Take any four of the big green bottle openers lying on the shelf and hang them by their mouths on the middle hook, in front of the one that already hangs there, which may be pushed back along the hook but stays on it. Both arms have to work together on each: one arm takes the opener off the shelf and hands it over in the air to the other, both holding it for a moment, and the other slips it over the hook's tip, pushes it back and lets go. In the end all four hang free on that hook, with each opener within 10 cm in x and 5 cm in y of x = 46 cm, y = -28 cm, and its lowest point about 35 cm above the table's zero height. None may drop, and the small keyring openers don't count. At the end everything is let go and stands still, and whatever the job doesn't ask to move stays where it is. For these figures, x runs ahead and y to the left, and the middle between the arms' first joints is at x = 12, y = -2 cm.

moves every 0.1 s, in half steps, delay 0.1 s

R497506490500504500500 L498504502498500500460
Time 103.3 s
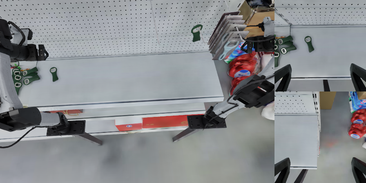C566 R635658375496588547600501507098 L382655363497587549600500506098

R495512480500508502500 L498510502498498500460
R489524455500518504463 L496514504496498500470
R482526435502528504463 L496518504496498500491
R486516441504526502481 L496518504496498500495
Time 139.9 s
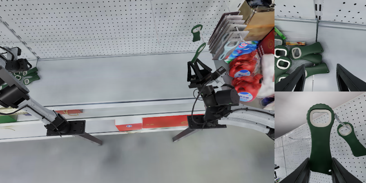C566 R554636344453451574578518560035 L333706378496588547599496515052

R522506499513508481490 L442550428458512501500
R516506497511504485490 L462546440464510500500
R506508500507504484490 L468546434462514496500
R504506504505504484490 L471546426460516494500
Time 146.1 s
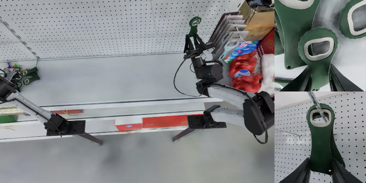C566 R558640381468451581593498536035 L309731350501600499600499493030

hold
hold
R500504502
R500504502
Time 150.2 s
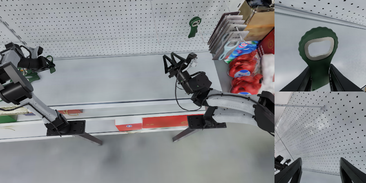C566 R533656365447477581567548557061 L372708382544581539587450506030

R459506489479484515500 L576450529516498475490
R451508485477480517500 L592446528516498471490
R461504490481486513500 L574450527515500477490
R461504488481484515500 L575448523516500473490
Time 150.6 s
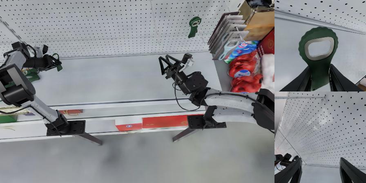C566 R528658364442482580559558556061 L383705384553574542580441504030

R457504485479482517500 L577448523516498471490
R449504483477480519500 L591446520514500467490
R457502483483482513500 L575450519514502475490
R455500483483480515500 L575444519516502473490
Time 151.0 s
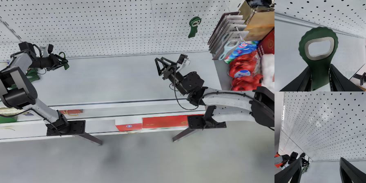C566 R523660362438486578551567553061 L395702384561566544572431503030

R453502481481480515500 L577444515514502471490
R443504478479476517500 L592442510514504467490
R453500479483480513500 L573446513514506473490
R455500479483480515500 L573442511514506473490
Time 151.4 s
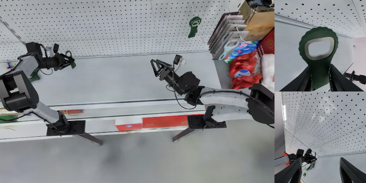C566 R517662361434489574543575550061 L406699384569556545563422501030

R451500479481478517500 L576440509514506471490
R443502476479474519500 L590438502512506467490
R455498479483478515500 L574442505512506473490
R455496477483478517500 L570438504512506473490
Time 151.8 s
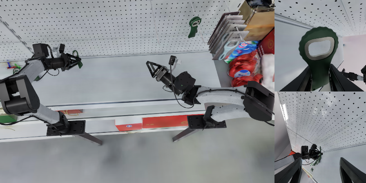C566 R512665359428493569534583544061 L417695382577547544552415499030

R451492475483478519500 L572436502512508471490
R442498472479476521500 L587436493512510467490
R453492477485480517500 L572440496512510473490
R455488477485480521500 L568436496512510473490
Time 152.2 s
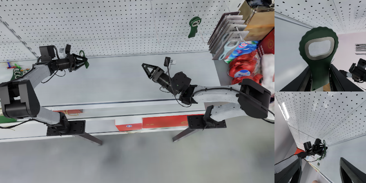C566 R506668357423496564526589537061 L428692380584537541541409498030

R453482477485478523500 L570430494514510471490
R445486475482476525500 L583428485512512467490
R455484475487478519500 L569434488514512473490
R456484473487478521500 L567428488514510473490
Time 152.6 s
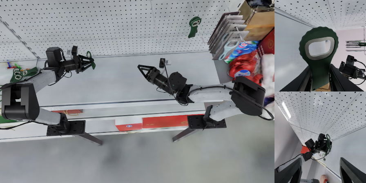C566 R500670356419497559518594530061 L439690377589526537529404498030

R452480473485478523500 L569424484514510471490
R444486472480476525500 L580426473512512467490
R455486475485480521500 L563432482512510473490
R456484473485478521500 L559428484512508473490
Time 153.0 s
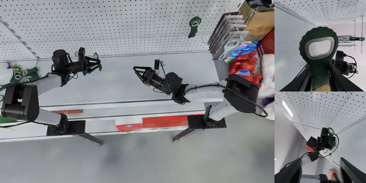C566 R494671354415497553509597521061 L449685371594515530517401498030

R454482473485478523500 L561430482510508473490
R446484471482476525500 L572436470508510470490
R456486473487480521500 L557450480505508476490
R460484473487480521500 L547448483505506476490
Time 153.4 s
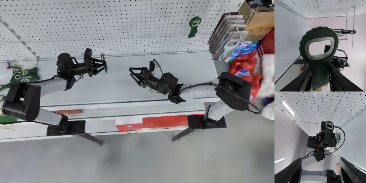C566 R489673352412496547501599511061 L459680365597505522506400497030

R463480476489480521500 L541446485507504476490
R461480476489480521500 L543450481507504476490
R463482476491482519500 L541454481505504478490
R469482476493484516500 L533456488505502480490
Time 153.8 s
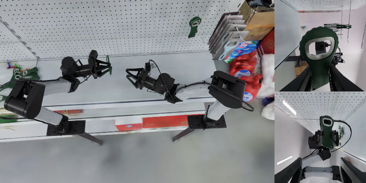C566 R484674350409493541494600503061 L465677361599497516497400499030

R473480478495486514500 L524458496507500482490
R477480481497488514500 L520462495507498484490
R479482483499490512500 L520466497507498486490
R479486483499490510500 L520468495505500486490
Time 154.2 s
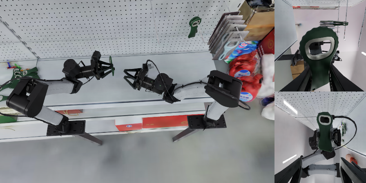C566 R482674349408492538490599498061 L469675359599493514492400500030

R479486483499490510500 L520470495505500486490
R479484483499490512500 L520470495505500486490
R479486481499490510500 L516470497507498488490
R483486483501492508500 L512472501507498488490
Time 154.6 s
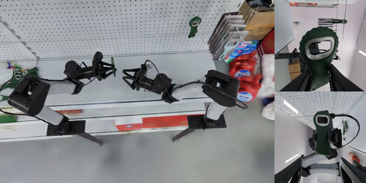C566 R480674349407491537488599495061 L471674357599490512490401501030

R487484483503492508500 L508474504507496490490
R489482485503494508500 L508478506506496492490
R489484485504494506500 L508478504506496492490
R489486487504494506500 L508478504506496492490
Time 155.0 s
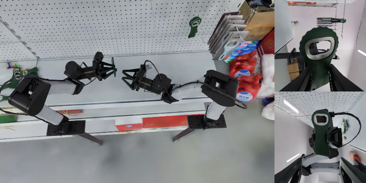C566 R480674348407490536487599494061 L471673356599489511488401501030

R491488489504496504500 L506480504506496492490
R494492494 L504484506504496494490
R498496496 L502488506
L502490504
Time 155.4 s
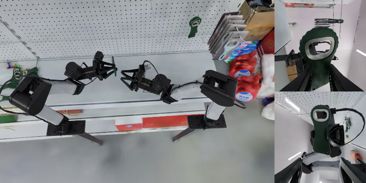C566 R478673347407488534485599495061 L472672357598486513486401499030

L502494502
L502496502
hold
hold
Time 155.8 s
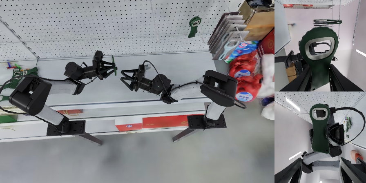C566 R478672347407487534485599495061 L472671357598485513485401498030

hold
hold
R485498509500498502500
R475496514500494502500
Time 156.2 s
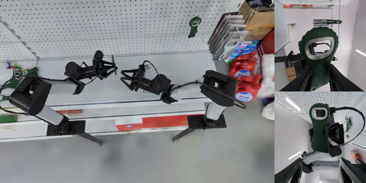C566 R478672347407487533485599496061 L472671357598485513485401498030

R473496516500494502500
R479496517
R485500517500498502500
R487502519
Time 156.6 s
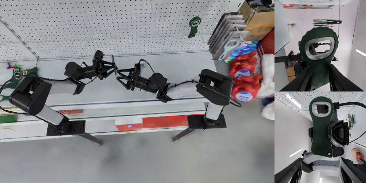C566 R473671347406485530483598496061 L472671357598485513485401498030

R489506519498500500500
R491504519
R491500519
R489502519
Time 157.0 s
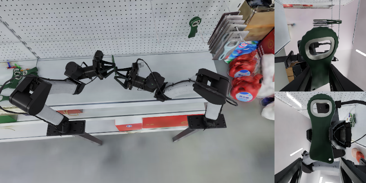C566 R470670347406484529482598497061 L472671357598485513485401498030

R493504520
R497508518
R501512516496502496500
R503516514494502494500
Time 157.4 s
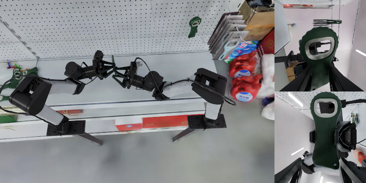C566 R469669348406482528480598497061 L472671357598485513485401498030

R503516514494502494500
R503514512496502496500
R501508508
R500504502
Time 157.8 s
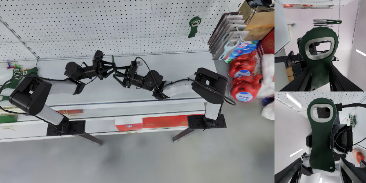C566 R469670350406484530482598496061 L472671357598485513485401498030

hold
hold
hold
hold
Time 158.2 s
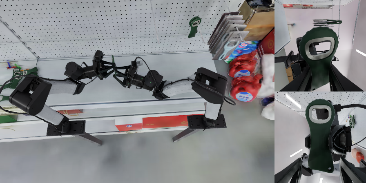C566 R469671350406485530483598496061 L472671357598485513485401498030

R502500504
R505502510
R505500510
R504500506
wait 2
